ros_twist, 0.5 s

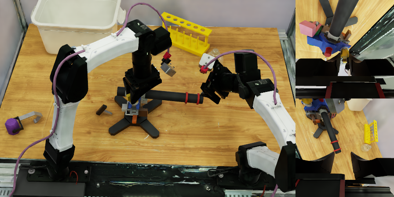R 233 -169 202, 54 69 -48, 84 -39 37, 55. L 199 69 176, -7 -3 -100, -86 -50 7, 27. Camera -668 0 1199, 64 2 -77, 3 -100 0

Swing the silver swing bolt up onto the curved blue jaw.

right_twist: {linear: {x: 0.006, y: -0.095, z: 0.002}, angular: {x: 0.01, y: 0.33, z: -0.61}}
right_gripper: {position: 0.056}
left_twist: {linear: {x: 0.000, y: 0.000, z: 0.000}, angular: {x: 0.00, y: 0.00, z: 0.00}}
left_gripper: {position: 0.000}
